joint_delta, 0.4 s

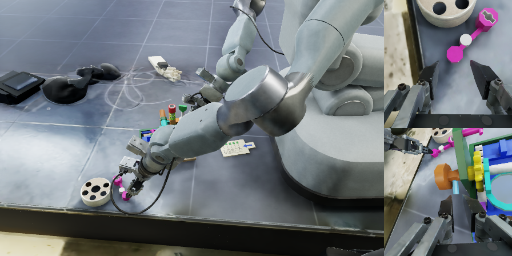R joints -41 58 -49 98 75 -2 39, 390 51 134, 58 41 -70, 25 -91 -33, 16. L joints 10 -52 72 -65 -91 15 -15, 564 225 46, 48 -14 -87, -28 -96 0, 43. Camera 368 863 873, -1 -76 -65, -100 2 0

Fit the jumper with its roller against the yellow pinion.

R500500500500500500500499 L511469495535491497484499
